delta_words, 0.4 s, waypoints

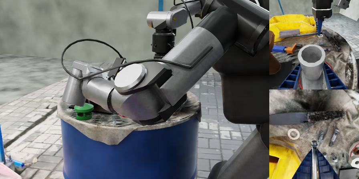R 104 370 1197, -1 100 -6, -40 -6 -92, 10. L -20 349 1056, 49 37 79, 85 0 -53, 47. Camera 430, 0 29 96, 100 0 0

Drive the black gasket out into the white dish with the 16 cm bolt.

R right 15 down 45 away 5 tipaway 3 ccw 3 tipright 1 close 10 L right 0 tipaway 0 close 44
